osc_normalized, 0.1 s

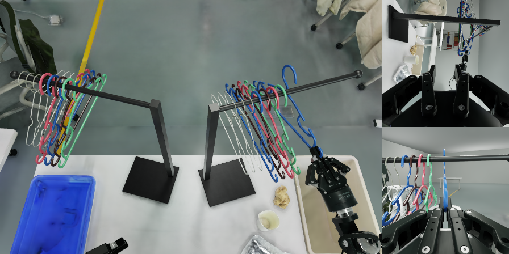R 478 -362 503, 93 33 15, 33 -94 -2, 6. L 242 193 338, 55 -83 -5, 8 0 100, 40. Camera 159 -25 1223, 48 2 -88, 2 -100 -1

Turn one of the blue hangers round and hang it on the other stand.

[-0.001, -0.012, -0.026, -0.003, 0.040, -0.003, 1.00, 0.000, 0.000, 0.000, 0.000, 0.000, 0.000, 0.09]
